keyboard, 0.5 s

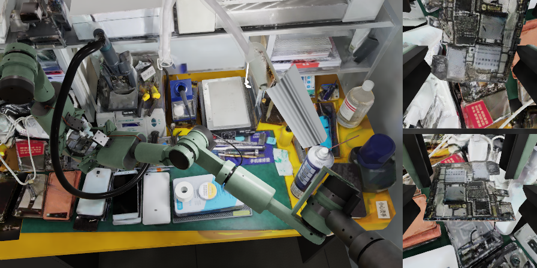R -316 816 471, -82 44 36, 39 -1 92, 75. L -345 817 482, -1 100 3, -27 2 -96, 65. Camera 941, 0 85 52, 100 0 0

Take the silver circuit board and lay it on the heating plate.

R> a1 x15 L> x5
